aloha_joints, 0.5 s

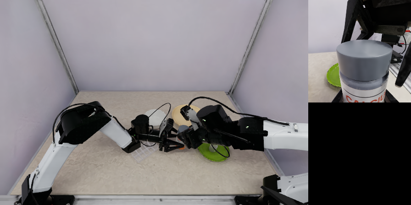R joints 61 69 44 -18 18 15, 216 -124 176, 61 47 -64, -61 79 0, 63. L joints -54 134 66 67 45 -1, 221 -116 118, -17 -98 -1, -98 17 3, 51. Camera -175 0 653, 77 0 -63, 0 -100 0
[-0.946, 2.339, 1.159, 1.163, 0.780, -0.019, 0.55, 1.071, 1.202, 0.769, -0.322, 0.312, 0.266, 0.69]

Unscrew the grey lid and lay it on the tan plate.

[-0.945, 2.337, 1.155, 1.159, 0.779, 0.009, 0.46, 1.073, 1.204, 0.778, -0.265, 0.334, 0.269, 0.70]
